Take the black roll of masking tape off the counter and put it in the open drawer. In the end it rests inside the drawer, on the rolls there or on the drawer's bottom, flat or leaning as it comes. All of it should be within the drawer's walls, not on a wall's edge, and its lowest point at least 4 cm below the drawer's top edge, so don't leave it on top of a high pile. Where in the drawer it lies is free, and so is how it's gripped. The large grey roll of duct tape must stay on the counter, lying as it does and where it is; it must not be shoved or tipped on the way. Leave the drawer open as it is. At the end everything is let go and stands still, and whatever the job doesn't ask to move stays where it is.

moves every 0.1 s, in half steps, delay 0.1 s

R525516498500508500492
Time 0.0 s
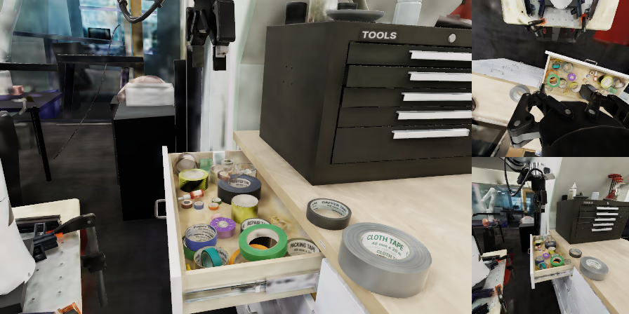C521 R488518391503600498453503588087e379436340

R550534496500516500492
R570548494502522501493
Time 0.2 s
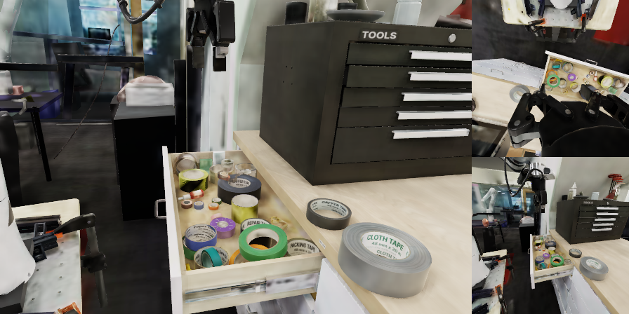C521 R489519391503600498453503588083e380436341

R587556491502528501492
R594558490502530501491
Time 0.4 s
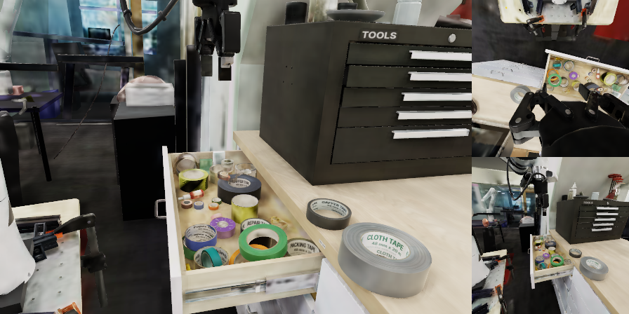C521 R492522391503600498458503591079e383434343

R595554492500530500493
R598552496500530500492
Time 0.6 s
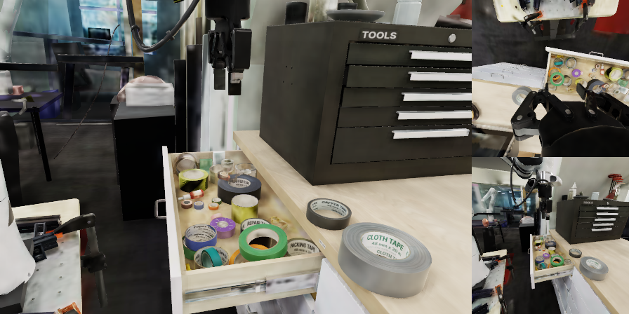C521 R498527390502600499464502593071e389433345

R598552496500530500492
R598550496500530500493
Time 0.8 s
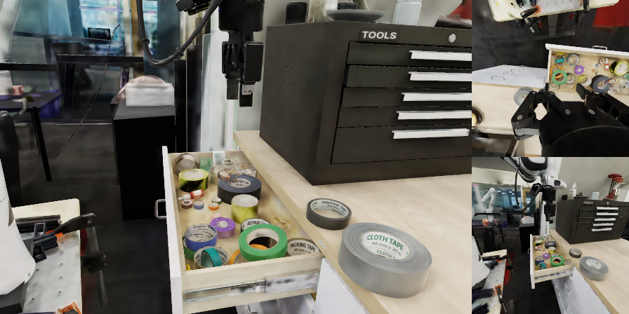C521 R503531389502600499470502595066e395432348

R599554494501530503492
R599556494502530501492
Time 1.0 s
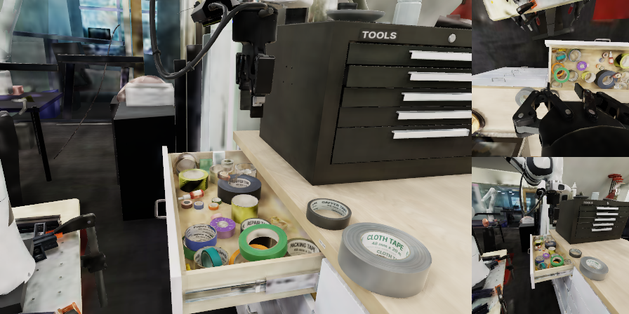C521 R509535389502600499477502597062e401432350

R599556494502530501493
R598558496502530501491
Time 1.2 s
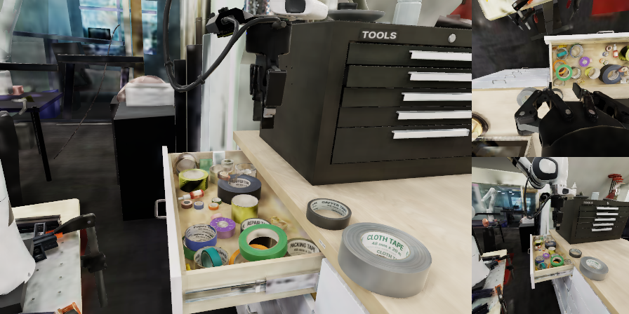C521 R515540388501600499483502599054e408432353

R597558498502530501491
R595558499502530501491
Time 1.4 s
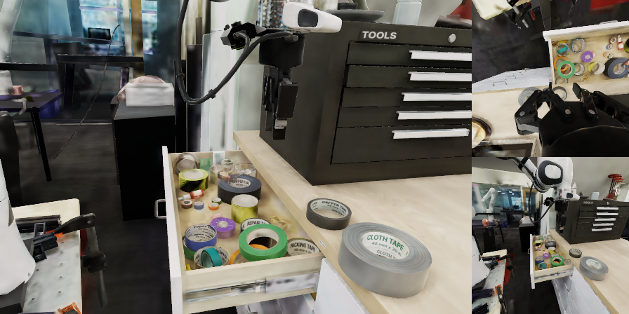C521 R520544387501600498490502599051e415433355

R595560499502530501493
R594564500504530502495
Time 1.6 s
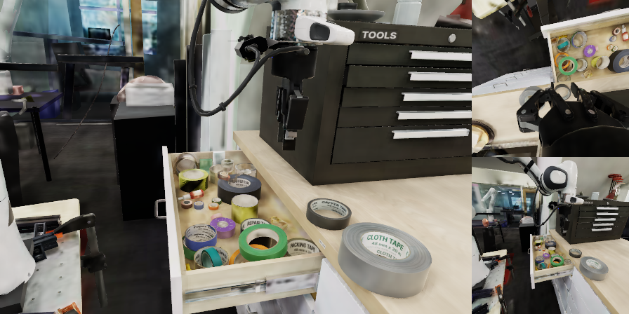C521 R526549387500600498496502600045e421434357

R592564500504530500500
R590568499504530500500
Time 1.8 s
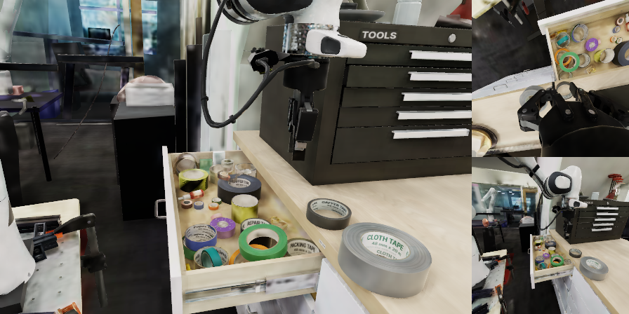C521 R531553386500600498503502600040e428436358

R589568498504528500500
R583566500504526500500
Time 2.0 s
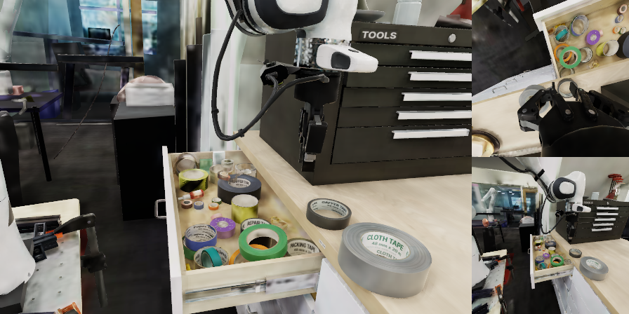C521 R536558386500600499509501600040e434438360

R567548502503520499500
R558542502503514499500
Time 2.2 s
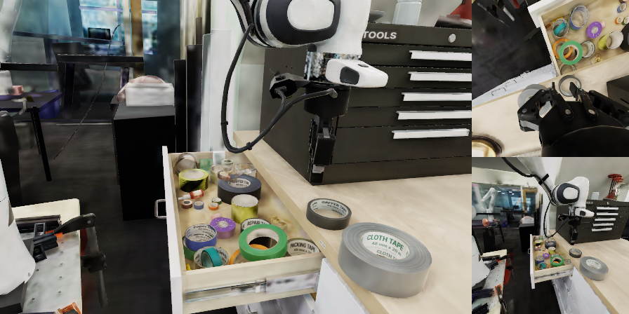C521 R541563385499600499514501599040e439441361

R549536502503508499500
R545532503503506499500
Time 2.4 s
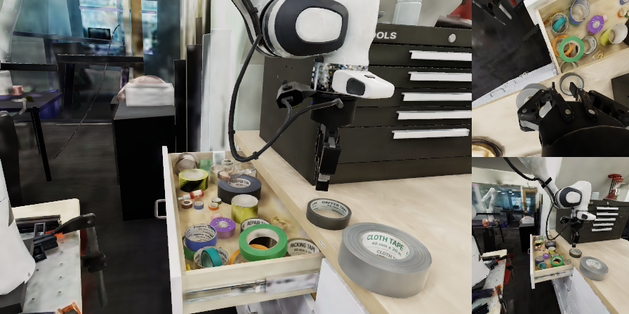C521 R544567385499600499516501599040e443443362

R541530501503506499500
R537526501503504499500
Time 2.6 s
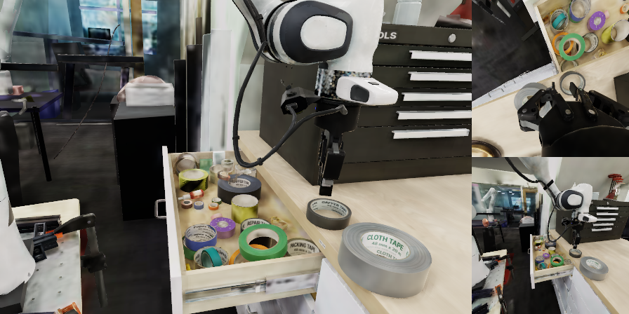C521 R546569385499600499517502599040e446445363

R534522502
R532518501
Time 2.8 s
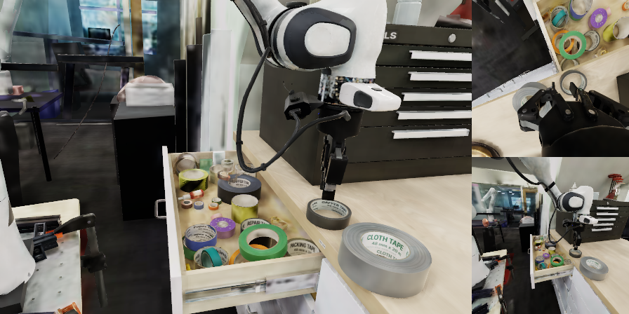C521 R547571385499600498517502598040e448446363

R530516502503504497500
R528514501503504497500
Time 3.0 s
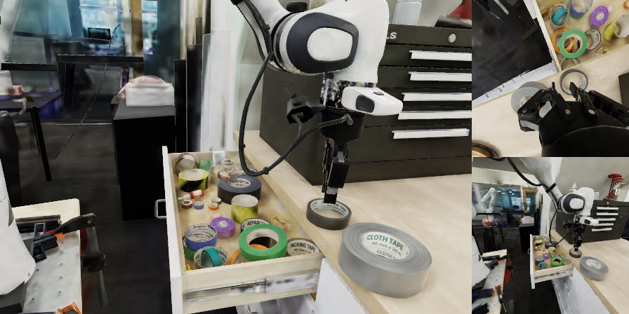C521 R548573385499600498517502598040e449447364

R526514501
R524510500
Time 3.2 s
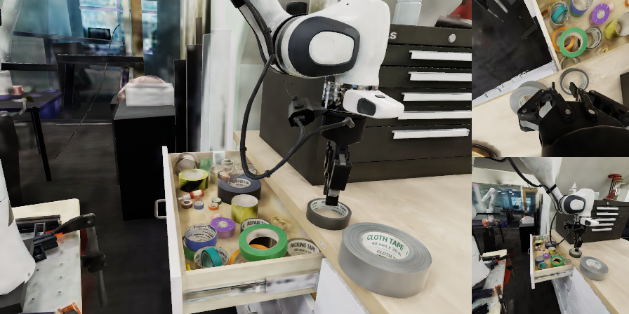C521 R549574385499600498517502598040e450448364

R522504501
R519502502
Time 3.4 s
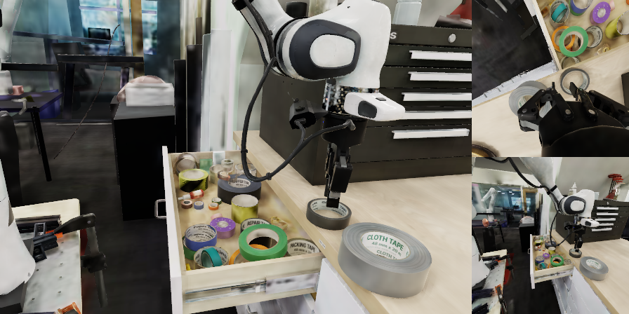C521 R550575385499600498518502598040e451448364

R517498501
R515498500
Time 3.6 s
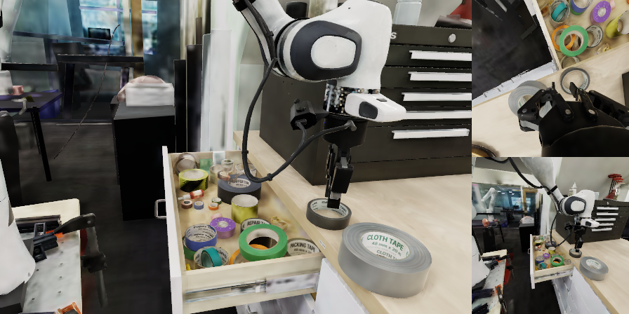C521 R550575385499600498518502598040e451449364

R515498500
R513500501
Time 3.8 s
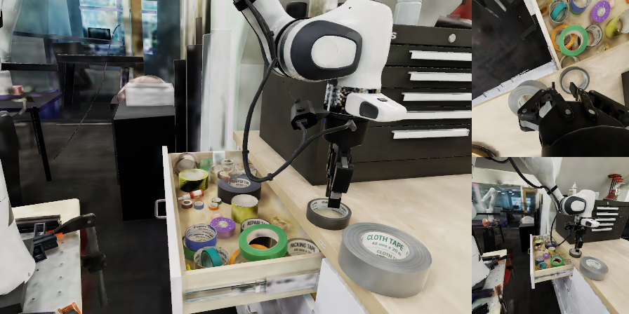C521 R550575385499600499518501598040e451449364

R509502500
R504502500
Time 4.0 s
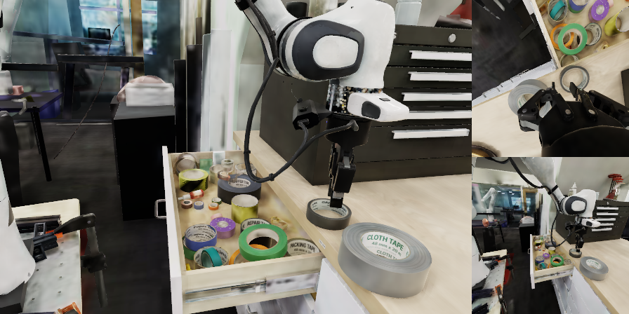C521 R551575385500600500519501598040e451449364

hold
hold
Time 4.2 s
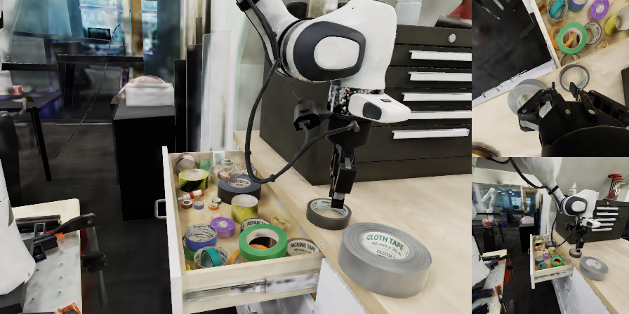C521 R552575385500600500520500598040e452449364

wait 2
R498514504
R500528504
R501542507
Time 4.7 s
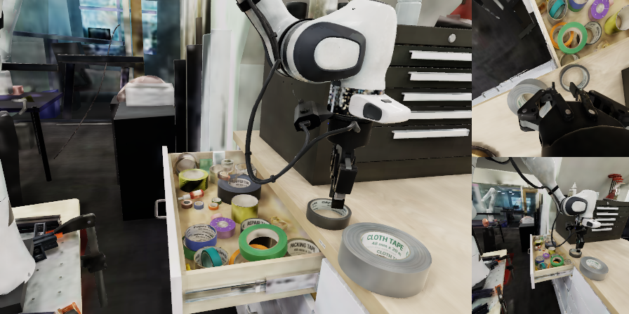C521 R552575385500600500519500598040e452450364

R500552509
R500556509
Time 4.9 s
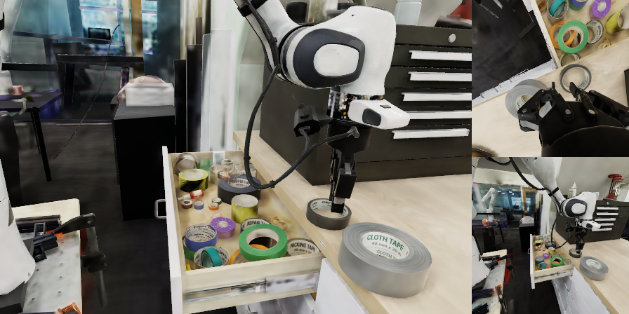C521 R552578385500600500519500598040e453451364

R500556511
R500548509
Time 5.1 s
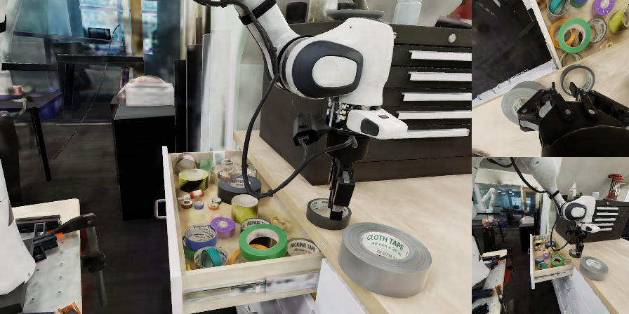C521 R552582385500600500519500598040e455452365

R500542509
R500530509
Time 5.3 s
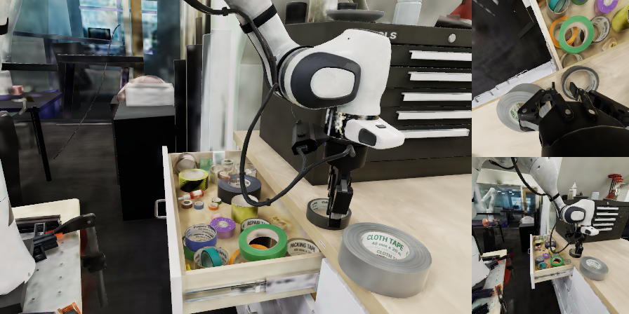C521 R552586385500600500519500598040e457454365

R500520509
R500510509502498501460
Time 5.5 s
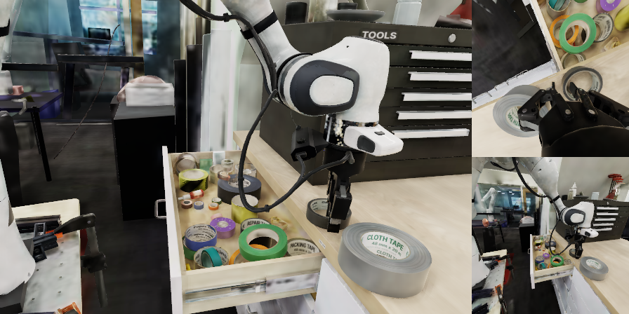C521 R552589385500600500519500598040e458455366

R500504509502498501460
R500500509500500500462
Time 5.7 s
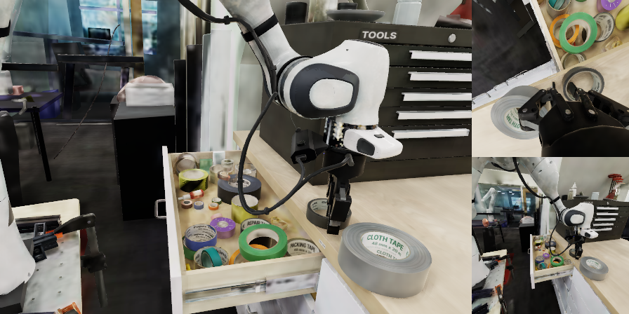C521 R552590386500600500519500598034e459456366

R499500508500500500471
R497500507500500500481
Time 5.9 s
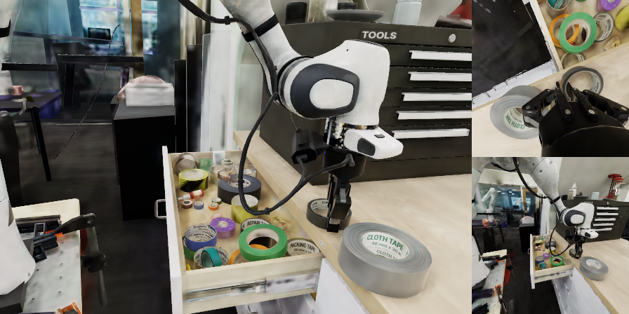C521 R553590386500600500519500598016e459456366

R498502505500500500488
R497502503500500500489
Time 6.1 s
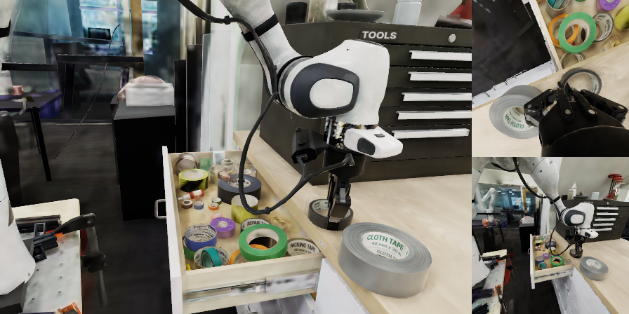C521 R553589386500600500519500598011e459456366

R497502503500500500489
R497502503
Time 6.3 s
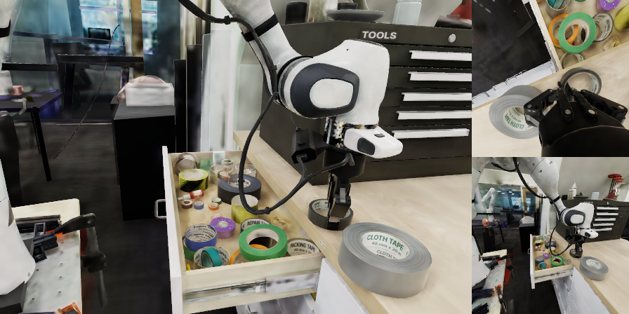C521 R553590386500600500519500598011e459456366

hold
hold
hold
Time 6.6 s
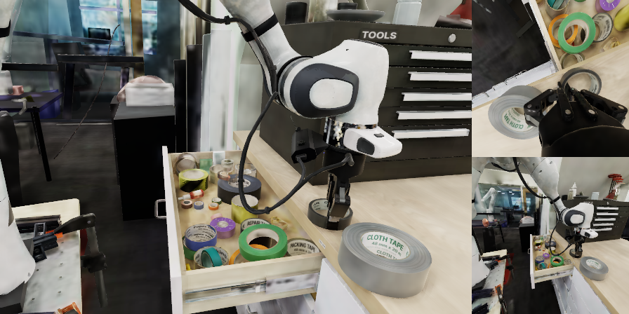C521 R553590387500600500519500598011e459456366

R486456507
R476410515
R476410515
R473422507
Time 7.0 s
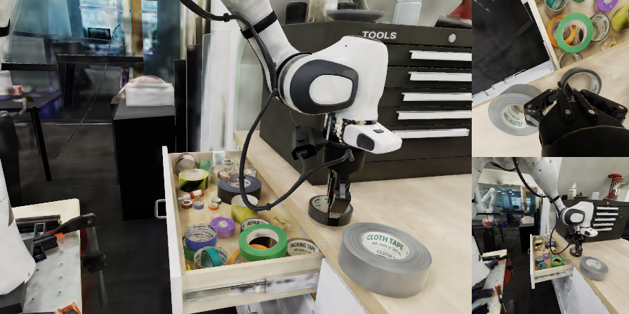C521 R553586389501600501518499598011e457454366

R471448496
R473472488498502505490
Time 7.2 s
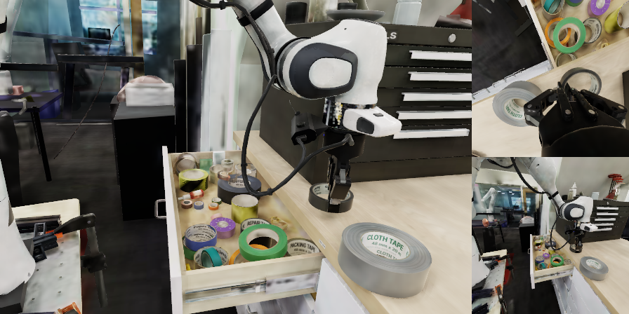C521 R553581390502600501518498598011e455452366

R474484484498504505490
R482486487
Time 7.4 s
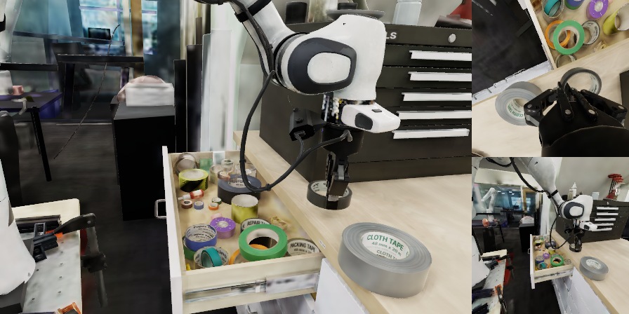C521 R551580390501600501518499598011e454451366

R490488489
R495490491
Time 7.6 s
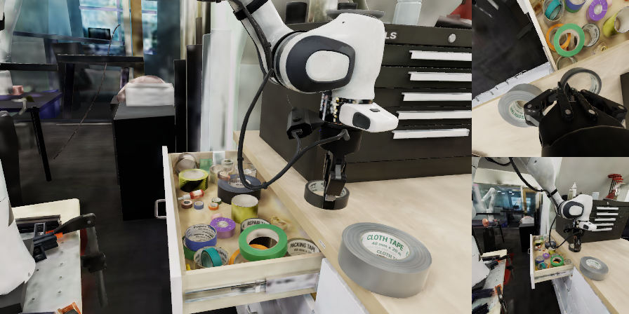C521 R550579390500600501519499598011e453450365

R500494496
hold
